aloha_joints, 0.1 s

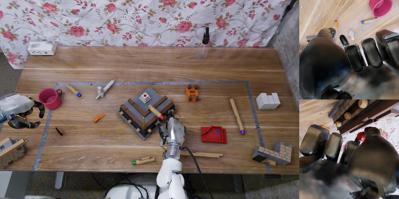R joints -73 -3 -28 -111 -52 -34 -19, 542 -55 110, 70 53 -48, -68 70 -21, 18, tips 3 -158 236, 3 -184 238, 9 -150 145, 31 -152 139, 49 -153 126. L joints 91 68 -45 -105 5 -27 -45, 446 397 272, -2 -26 -97, 100 -6 0, 15, tips -30 158 223, -29 182 220, -17 159 128, 3 163 122, 21 171 111. Camera 109 -12 1041, 49 1 -87, 2 -100 0
[1.587, 1.189, -0.794, -1.839, 0.095, -0.466, -0.779, 0.16, -0.030, 0.158, 0.223, -0.029, 0.182, 0.220, -0.017, 0.159, 0.128, 0.003, 0.163, 0.122, 0.021, 0.171, 0.111, -1.270, -0.053, -0.487, -1.944, -0.911, -0.588, -0.333, 0.19, 0.003, -0.158, 0.236, 0.003, -0.184, 0.238, 0.009, -0.150, 0.145, 0.031, -0.152, 0.139, 0.049, -0.153, 0.126]

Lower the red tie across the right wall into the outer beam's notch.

[1.587, 1.189, -0.794, -1.839, 0.095, -0.466, -0.779, 0.18, -0.030, 0.159, 0.223, -0.029, 0.182, 0.220, -0.017, 0.159, 0.128, 0.003, 0.163, 0.122, 0.021, 0.171, 0.111, -1.271, -0.052, -0.485, -1.918, -0.901, -0.572, -0.352, 0.00, 0.003, -0.158, 0.236, 0.003, -0.184, 0.238, 0.009, -0.150, 0.145, 0.031, -0.152, 0.139, 0.049, -0.153, 0.126]
